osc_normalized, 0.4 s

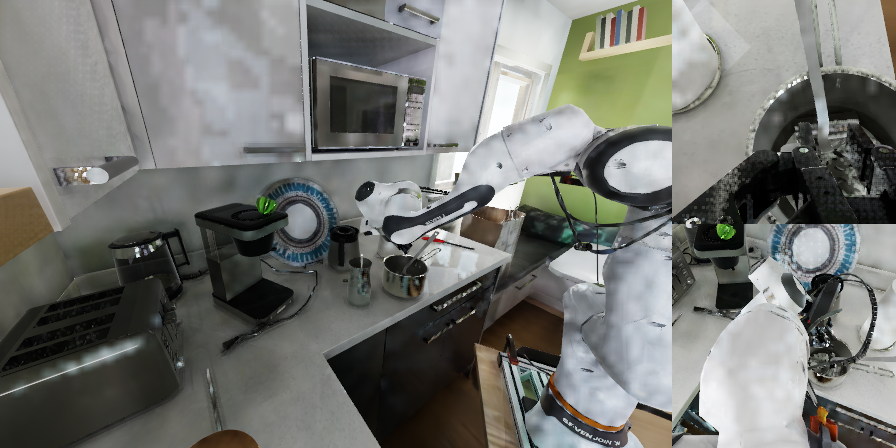R 452 -279 170, -27 -60 -75, -82 55 -14, 28. Camera 344 536 564, 40 -84 -35, -90 -43 0

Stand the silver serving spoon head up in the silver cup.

[-0.049, -0.021, -0.029, -0.055, 0.070, 0.148, 0.36]
